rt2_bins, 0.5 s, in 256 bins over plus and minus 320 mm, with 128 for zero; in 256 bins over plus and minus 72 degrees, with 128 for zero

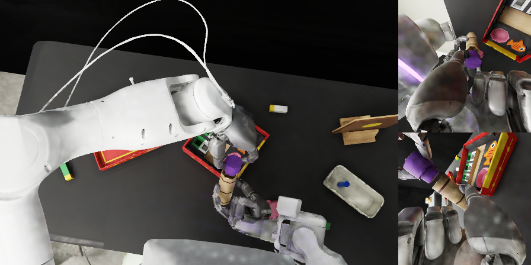R 309 -19 151, 81 55 -20, 49 -82 -29, 36, tips -51 -72 197, -49 -120 198, -26 -77 96, -8 -80 90, 10 -87 79. L 357 -12 219, -43 5 -90, 47 -84 -27, 36, tips -48 74 194, -48 120 196, -25 79 99, -6 81 93, 14 87 84. Camera 257 46 1030, 19 3 -98, 18 -98 0

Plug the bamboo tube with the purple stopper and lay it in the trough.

0 128 128 128 128 128 128 255 128 128 128 128 128 128 128 128 128 128 128 128 128 128 128 127 128 126 128 128 128 255 128 128 128 128 128 128 128 128 128 128 128 128 128 128 128
